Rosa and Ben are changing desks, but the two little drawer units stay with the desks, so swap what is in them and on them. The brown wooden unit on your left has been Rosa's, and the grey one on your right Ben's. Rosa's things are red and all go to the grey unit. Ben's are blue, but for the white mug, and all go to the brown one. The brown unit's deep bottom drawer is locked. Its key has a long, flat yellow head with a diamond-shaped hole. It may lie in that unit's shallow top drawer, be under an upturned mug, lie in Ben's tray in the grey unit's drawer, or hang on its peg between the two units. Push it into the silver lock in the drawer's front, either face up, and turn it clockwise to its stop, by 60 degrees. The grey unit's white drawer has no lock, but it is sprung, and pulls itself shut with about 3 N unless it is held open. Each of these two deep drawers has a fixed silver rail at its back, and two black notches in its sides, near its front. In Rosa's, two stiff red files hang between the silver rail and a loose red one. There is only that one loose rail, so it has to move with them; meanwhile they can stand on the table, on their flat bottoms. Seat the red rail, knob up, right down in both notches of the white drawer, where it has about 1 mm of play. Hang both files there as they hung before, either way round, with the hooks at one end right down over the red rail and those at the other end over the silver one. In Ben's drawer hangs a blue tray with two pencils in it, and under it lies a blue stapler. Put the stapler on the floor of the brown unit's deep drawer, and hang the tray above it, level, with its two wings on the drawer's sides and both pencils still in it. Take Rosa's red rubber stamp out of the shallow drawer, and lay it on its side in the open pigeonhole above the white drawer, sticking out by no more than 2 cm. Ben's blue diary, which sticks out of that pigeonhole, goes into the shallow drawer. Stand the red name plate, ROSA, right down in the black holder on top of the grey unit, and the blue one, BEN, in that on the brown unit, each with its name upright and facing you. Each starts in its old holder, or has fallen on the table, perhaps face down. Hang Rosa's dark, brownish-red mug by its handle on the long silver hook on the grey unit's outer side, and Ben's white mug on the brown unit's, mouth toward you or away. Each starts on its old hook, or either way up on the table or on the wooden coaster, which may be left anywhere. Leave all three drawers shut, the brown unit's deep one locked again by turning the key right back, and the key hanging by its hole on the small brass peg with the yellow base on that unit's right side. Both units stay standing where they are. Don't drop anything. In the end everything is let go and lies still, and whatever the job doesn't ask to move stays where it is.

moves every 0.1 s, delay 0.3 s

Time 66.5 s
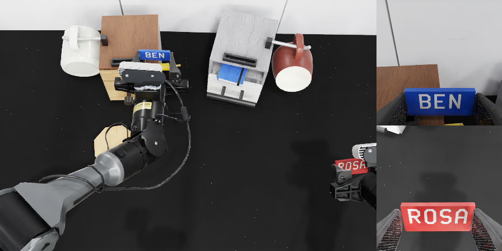C566 R576676310490576564599502512063 L481676371505517598600501495063

L486495500502497499500
L487495500502498499500
L489495500502498500500
L490495500
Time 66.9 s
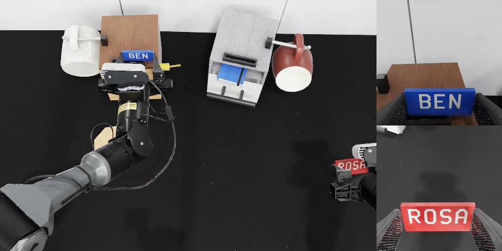C566 R576676310490576564599502512063 L473676371501517599600501499063

L490496500
L490496500502498500500
L492495500502498500500
L495494500
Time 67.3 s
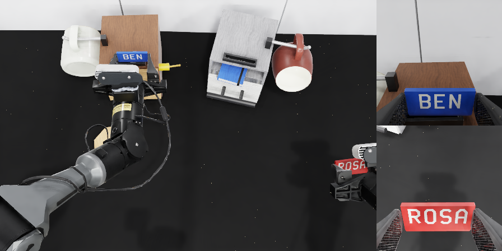C566 R576676310490576564599502512063 L470677370500517599600501500063

L497494500
L498494501
L498495501
L498495500
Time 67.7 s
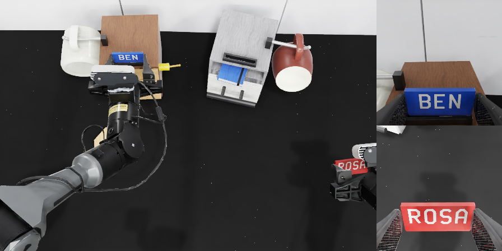C566 R576676310490576564599502512063 L468677370499517599600501501063

L499495500
L499496500
L500498500
hold
hold
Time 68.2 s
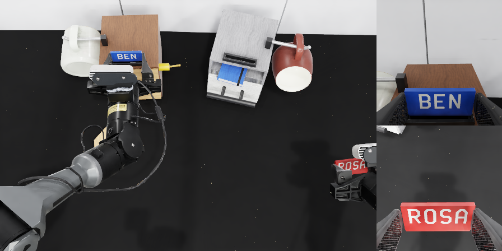C566 R576676310490576564599502512063 L467676370498516599600501502063

hold
L500502502
L500504503499500499500
L500505503498500499500
L500506504
L501506503
L502506503
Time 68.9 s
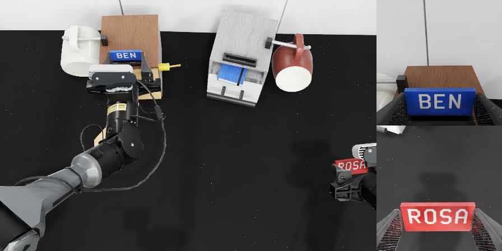C566 R576676310490576564599502512063 L467675371498515599600500502063

L503507502
L503508502
L503508502
L503508502
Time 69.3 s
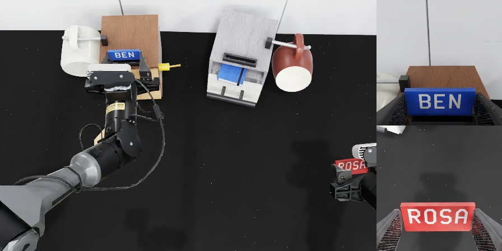C566 R576676310490576564599502512063 L466676371497515599600500503063

L503509501
L503510501
L503511501
L502513501
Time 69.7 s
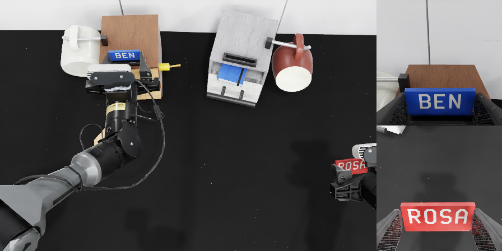C566 R576676310490576564599502512063 L466676371497516599600500503063

L501511501
L501509501
L500507500
L500507500
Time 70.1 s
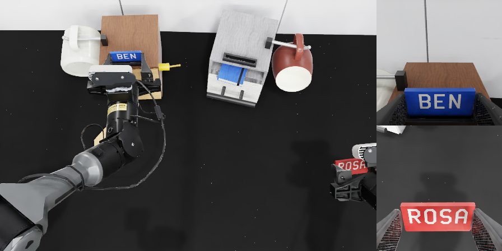C566 R576676310490576564599502512063 L467678371498516599600499502063

L500507500
L500506500
L500506500
L500504500
L500502500
hold
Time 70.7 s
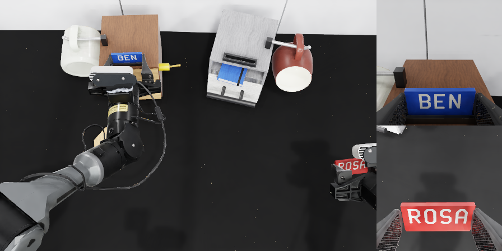C566 R576676310490576564599502512063 L467679371498516599600499502063

hold
R493499509504498501500 L500500500500499501517
R485497519509496502500 L500500500500499501517
R479495529514496504500 L501499492500500500511
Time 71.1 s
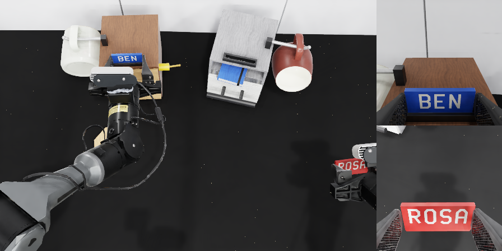C566 R576676310490576564599502512063 L467680371498517599600500502063

R475495535516496507500 L502497483
R477497532513497507500 L502496480
R477499533512498507500 L503493479
R476499534511499506500 L502492480
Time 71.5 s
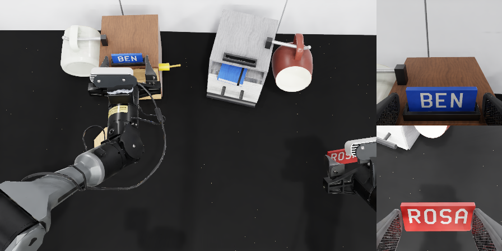C566 R571673315486568572598501517063 L467680371498517599600501502079

R475499536511500506500 L501493480
R475499536511502506500 L501495486
R475499537510503506500 L500496492
R476498536509504506500 L500497496
